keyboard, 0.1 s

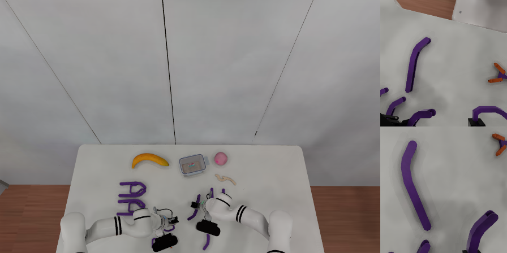R 45 1297 314, -24 95 20, -94 -28 22, 12. L -64 1270 239, 26 95 15, -91 30 -28, 6. Camera 1351, 1 87 50, 100 -1 0

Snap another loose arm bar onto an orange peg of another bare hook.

R> a11 r2 s15 k3 e5 j7 x12 L> r17 w4 k2 q4 l8 x6
